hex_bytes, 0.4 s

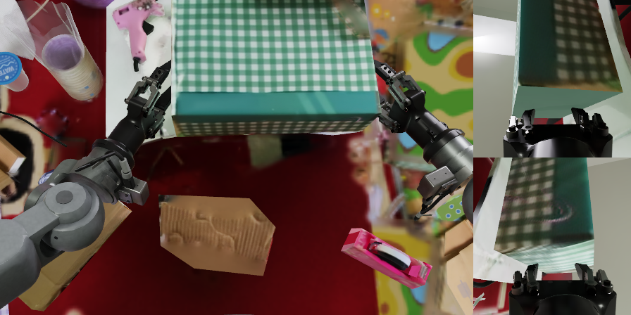R 251 731 341, -53 27 81, -6 -96 28, 61. L -91 735 332, 43 26 87, -2 96 -28, 60. Camera 1055, 3 97 25, 100 -3 0

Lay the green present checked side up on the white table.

68C68DA1D7E38067F760E707964A5E7EF7F87FC618
